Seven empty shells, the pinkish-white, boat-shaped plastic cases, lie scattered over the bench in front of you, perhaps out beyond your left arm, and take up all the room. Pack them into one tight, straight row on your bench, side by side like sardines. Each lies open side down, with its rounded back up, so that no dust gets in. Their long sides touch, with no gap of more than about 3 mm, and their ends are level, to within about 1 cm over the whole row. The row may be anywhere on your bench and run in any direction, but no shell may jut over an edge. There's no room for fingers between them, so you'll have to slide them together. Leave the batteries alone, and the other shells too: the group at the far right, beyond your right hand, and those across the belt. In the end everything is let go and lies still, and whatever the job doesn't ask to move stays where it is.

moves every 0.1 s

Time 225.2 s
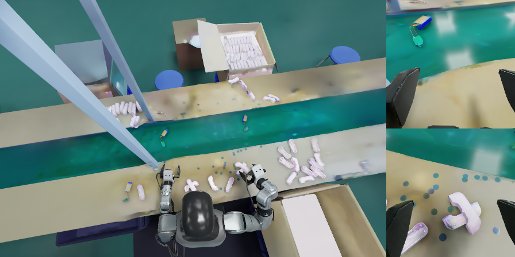C566 R571739294462561569589505544082e578733230 L464763306510532594599499490082e459754216

R500508503497495497491 L503500498499506503492
R501516506494491494491 L505500495499512506492
R502526510491487491486 L509499491498518508488
R502531512489486490490 L512499488498520508492
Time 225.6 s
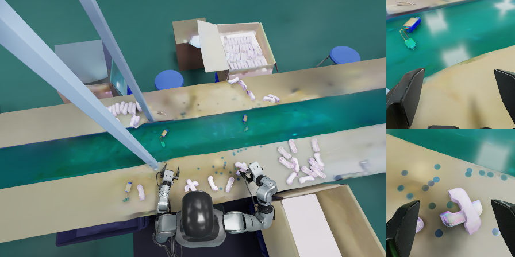C566 R571745296459569560584503554067e579730232 L467763304522535591596507474070e453752216

R503532513489485489487e509483512 L514498486498520508488
R503530512489485489491e509482515 L514499486497520509491
R501527509489484491486 L516498486498521509488
R500525508489484491490 L516499485497521509491
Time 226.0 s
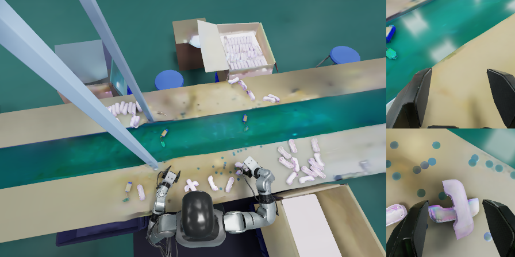C566 R571755301460581543573500569050e581725238 L472763299539542582585517450055e445749216

R502522506489484490495 L515499485497521508495
R503520505489485489500 L514498485497520508500
R504518504490487490500 L514498486498520509500
R505516503491489491500e499488518 L514498486498521509500
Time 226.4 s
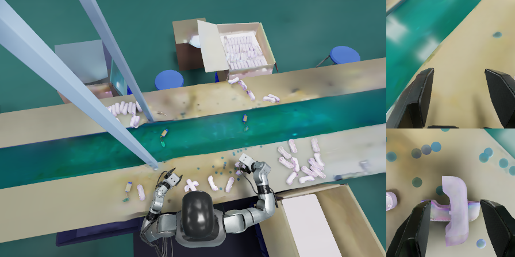C566 R571761304463589526559501581047e581722245 L477763293554550568567524430052e438744218

R505510501495494494500e501489510 L513499486498521509500
R503504500498498498500 L513498486498520509500
L513498486498520509500
R500497502 L512499486498520510500
